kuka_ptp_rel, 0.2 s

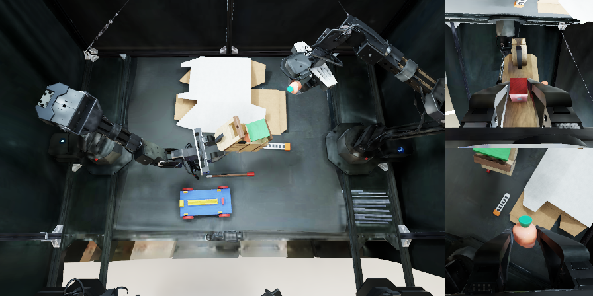R joints -37 -20 10 22 88 -66, 103 -189 292, -19 36 -91, 86 52 3, 31. L joints -18 8 49 142 57 19, -39 7 167, 21 -97 -8, 98 21 0, 22. Camera -315 26 1022, 30 0 -95, 0 -100 0

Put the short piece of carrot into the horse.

R: PTP_REL {A1 7.89, A2 0.27, A3 0.96, A4 -0.46, A5 -7.29, A6 10.85}
R: GRIP(20.7)
L: GRIP(0.0)
